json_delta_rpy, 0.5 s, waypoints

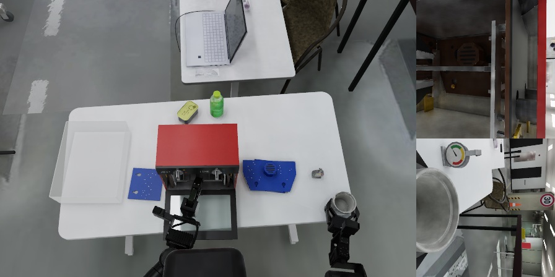R 394 -531 32, 93 -31 -16, -32 -95 0, 81. L 473 19 126, 94 -34 1, 0 1 100, 27. Camera 49 -25 1329, 45 0 -89, -5 -100 -2

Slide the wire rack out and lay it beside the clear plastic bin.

{"right": {"position": {"x": -0.8, "y": 0.3, "z": -2.6}, "rotation": {"roll": 0.1, "pitch": 0.4, "yaw": -0.2}, "grip": 0.91}, "left": {"position": {"x": 9.1, "y": -4.4, "z": -1.0}, "grip": 0.00}}
